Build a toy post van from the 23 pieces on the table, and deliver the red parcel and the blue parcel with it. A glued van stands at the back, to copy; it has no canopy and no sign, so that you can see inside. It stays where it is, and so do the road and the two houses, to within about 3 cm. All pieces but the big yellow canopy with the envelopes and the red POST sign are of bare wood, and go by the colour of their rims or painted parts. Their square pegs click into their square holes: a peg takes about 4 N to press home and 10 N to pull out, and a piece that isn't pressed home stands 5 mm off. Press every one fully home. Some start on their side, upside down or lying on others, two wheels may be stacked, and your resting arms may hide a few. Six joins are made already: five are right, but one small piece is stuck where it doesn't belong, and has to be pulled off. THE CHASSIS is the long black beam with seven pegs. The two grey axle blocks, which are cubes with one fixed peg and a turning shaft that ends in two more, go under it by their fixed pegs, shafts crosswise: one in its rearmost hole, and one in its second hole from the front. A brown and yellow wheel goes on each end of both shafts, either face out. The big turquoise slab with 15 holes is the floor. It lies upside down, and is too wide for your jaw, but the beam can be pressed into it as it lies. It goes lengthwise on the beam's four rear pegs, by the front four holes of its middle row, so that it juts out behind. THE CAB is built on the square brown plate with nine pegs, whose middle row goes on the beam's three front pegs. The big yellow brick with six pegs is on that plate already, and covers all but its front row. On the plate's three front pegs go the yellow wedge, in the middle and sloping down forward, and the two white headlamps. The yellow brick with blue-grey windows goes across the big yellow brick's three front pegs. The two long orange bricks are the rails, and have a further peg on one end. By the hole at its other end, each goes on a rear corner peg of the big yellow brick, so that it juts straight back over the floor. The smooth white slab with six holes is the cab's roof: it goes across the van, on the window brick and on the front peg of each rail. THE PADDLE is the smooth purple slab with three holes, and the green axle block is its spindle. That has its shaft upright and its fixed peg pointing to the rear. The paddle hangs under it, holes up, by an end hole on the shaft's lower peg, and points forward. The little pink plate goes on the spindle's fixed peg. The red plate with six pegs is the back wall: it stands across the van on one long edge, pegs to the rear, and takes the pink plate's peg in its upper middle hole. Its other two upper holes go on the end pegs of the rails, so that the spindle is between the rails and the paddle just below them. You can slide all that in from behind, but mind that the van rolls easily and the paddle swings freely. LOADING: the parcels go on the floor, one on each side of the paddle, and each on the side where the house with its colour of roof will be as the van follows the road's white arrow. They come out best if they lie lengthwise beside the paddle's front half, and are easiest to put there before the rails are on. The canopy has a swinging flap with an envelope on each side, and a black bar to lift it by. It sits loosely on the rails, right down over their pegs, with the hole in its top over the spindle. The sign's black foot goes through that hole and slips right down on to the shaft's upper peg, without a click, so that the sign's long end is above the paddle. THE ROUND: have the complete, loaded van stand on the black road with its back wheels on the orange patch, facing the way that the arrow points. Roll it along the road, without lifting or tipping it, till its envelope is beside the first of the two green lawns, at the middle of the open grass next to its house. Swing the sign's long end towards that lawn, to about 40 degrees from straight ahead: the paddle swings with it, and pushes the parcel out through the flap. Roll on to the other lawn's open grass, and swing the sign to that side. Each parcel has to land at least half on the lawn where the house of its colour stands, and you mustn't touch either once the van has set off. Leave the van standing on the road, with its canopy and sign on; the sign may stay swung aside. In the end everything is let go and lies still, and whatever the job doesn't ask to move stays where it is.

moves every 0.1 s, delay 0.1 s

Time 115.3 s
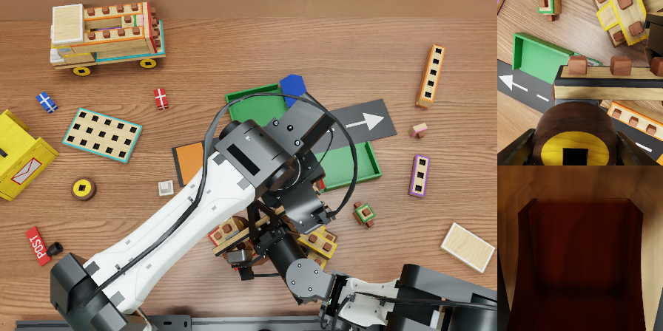C570 R505689301451509586464407489028 L526671304535593514419537455051

L499501504
L501500503
L504499501
L504500498
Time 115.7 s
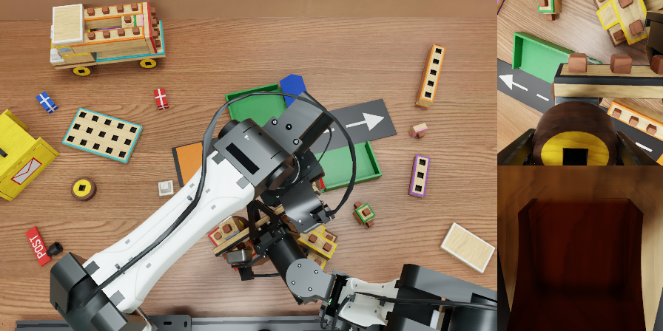C570 R505689301451509586464407489028 L525671304535593514419537455051

L504501495
L501502496
L497503496
L496502499
R499498500 L496502502
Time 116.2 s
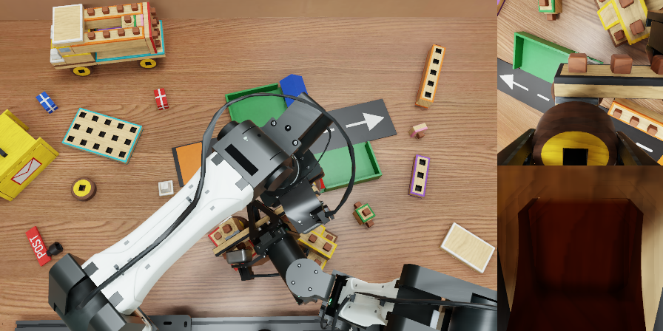C570 R505689300451509586464407489028 L525671304536592514419538455051

R499498500 L499501502
R499498500 L501499503
R499498500 L502501501499500502490
L502503498
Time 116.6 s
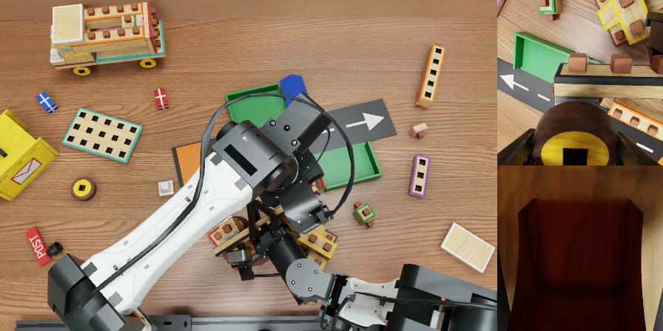C570 R505689300451509586464407489028 L525671304536592514419538455051

L502503499
L502503499
L502503499
L502503499
L501503499
L501503500
L501503500
L501502500
L500502500
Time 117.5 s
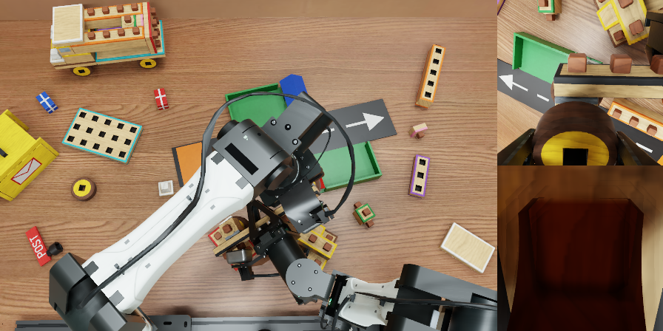C570 R505689301451509586464407489028 L525671304535593514419537455051

L500502500
R499498500 L500502500
R499498500 L500502500
R499498500 L500502500
R499498500 L500502500
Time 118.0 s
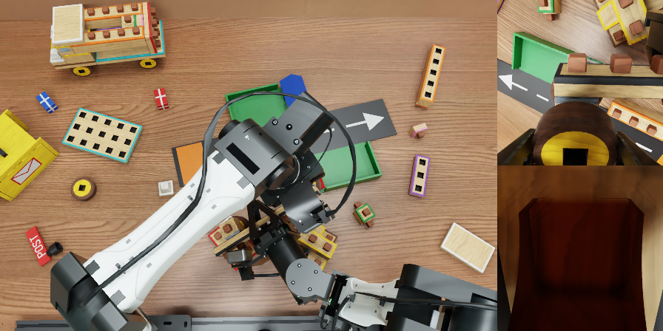C570 R505689301451509587463407489028 L525671304535593514419537455051

R499498500
R499498500 L500500500
R499498500 L500499500500502500490
R499498500 L499496500
L497492499
L498490498
R499498500 L499489497
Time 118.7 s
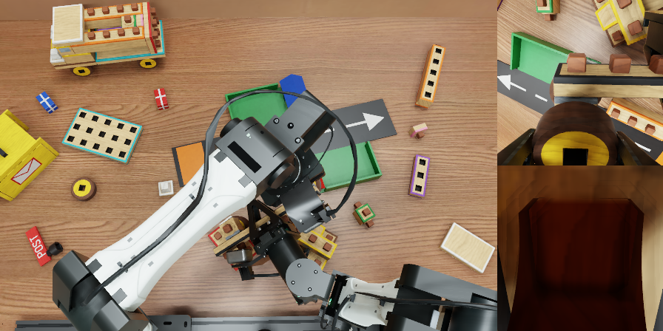C570 R505689301451509587462408489028 L525670304534593513419536454051

L502488494
L504487492502501498490
L505486491502501497490
L503489495501501497490
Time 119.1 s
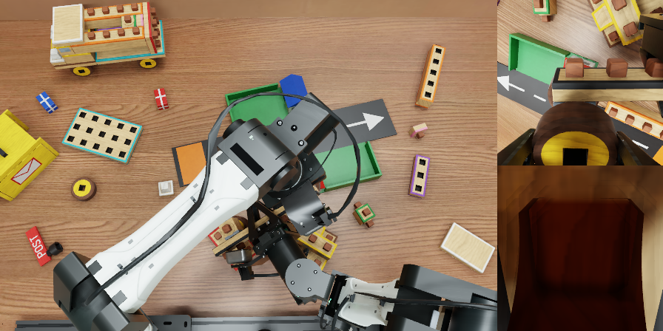C570 R505689301451509587462408488028 L525670302532594513417534455051

L502491499501500496490
L501493502501500496490
L501495503501500496490
L500496504501500496490
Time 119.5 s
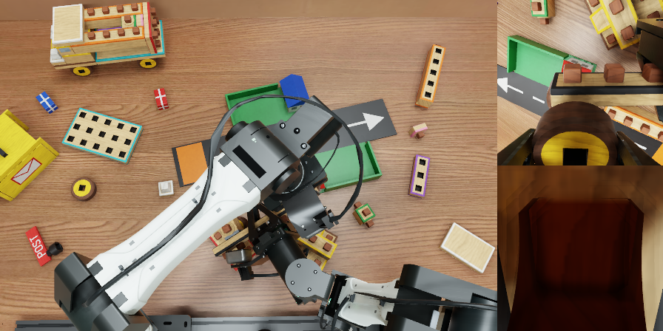C570 R505689301451509587463408488028 L525670302531594513417534455051

L500496503501501496490
L500496501501501497490
L500496500501501497490
L500496501501501497490
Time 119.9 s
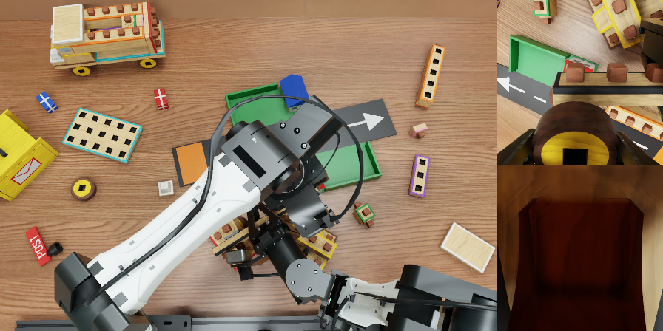C570 R505689301451509587464407489028 L526670302532594513417535455051

L500496501501501497490
L499496499
L499496499
L499496499
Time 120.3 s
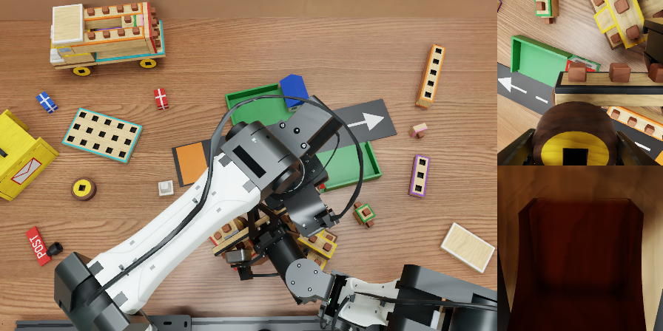C570 R505689301451509587465407489028 L526670302533593513418536456051

L499496499
L499496499
L499496499
L499497500
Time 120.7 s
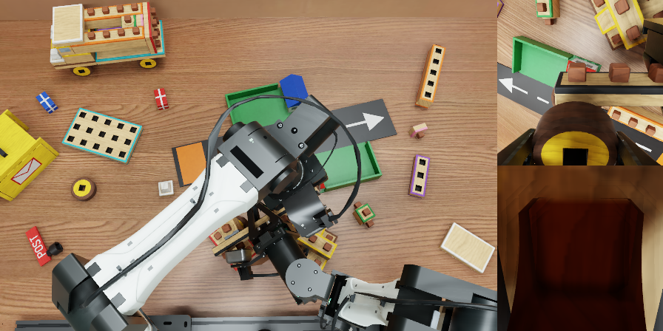C570 R505689301451509587464407489028 L526670302534593513418536456051

L500497500
L500497500
L500498500
L500498500
L500498500
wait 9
L499494498
L498490497
L498492499
